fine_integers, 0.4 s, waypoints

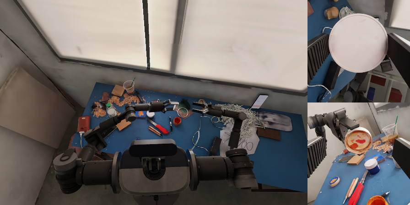R 431 -282 243, 26 97 0, 85 -23 -47, 73. L 449 -162 222, 15 -94 -32, 16 -29 94, 63. Camera -80 -3 1310, 46 0 -89, -4 -100 -1
43144,-28150,24321,-15315,-6646,-10432,7280,44893,-16158,22247,18743,2549,343,6260

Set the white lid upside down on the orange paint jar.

42877,-28763,24197,-15330,-6648,-10401,7480,43835,-16494,20347,20265,-1492,2951,5708
